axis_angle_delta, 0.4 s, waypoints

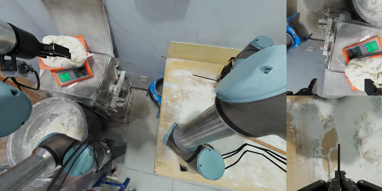R 470 -490 90, 0 0 -100, -96 28 0, 4. L 371 334 428, 48 1 -88, 0 100 2, 88. Camera 72 -2 767, 38 2 -92, 2 -100 -2

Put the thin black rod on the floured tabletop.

right position: -16.6 -9.2 1.1; rotation: 0.28 0.00 0.96 1.7; gripper: 0.0
